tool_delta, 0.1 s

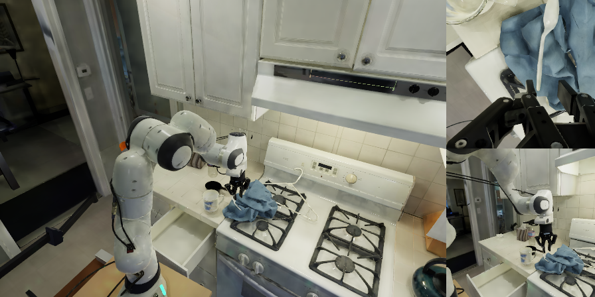R 74 841 923, 4 100 -8, 89 0 45, 28. Camera 980, 0 52 86, 100 0 0

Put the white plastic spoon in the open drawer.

R498505502501500500499
